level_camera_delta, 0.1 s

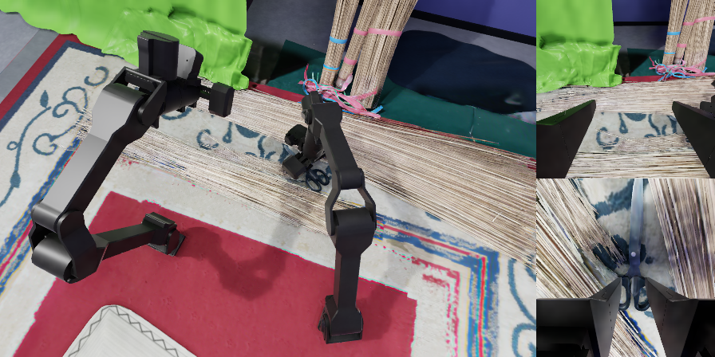R 128 742 331, 0 100 -4, 75 3 66, 27. L -138 492 421, 32 62 71, 92 -2 -40, 86. Camera 795, 0 93 36, 100 0 0

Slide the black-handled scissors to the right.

R499504502500499501499 L500500500500500500500
